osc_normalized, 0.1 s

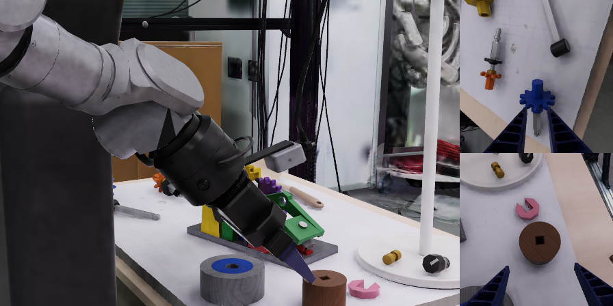R 202 -233 65, 70 -10 -71, -14 -99 0, 76. L 101 381 99, 59 -20 -78, -80 -24 -55, 25. Camera -261 -909 385, 47 86 -21, 88 -48 0

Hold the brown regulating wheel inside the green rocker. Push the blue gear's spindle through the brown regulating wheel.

[0.000, 0.000, 0.000, 0.000, 0.000, 0.000, -0.47, 0.006, 0.001, -0.010, 0.005, -0.006, -0.011, 0.49]
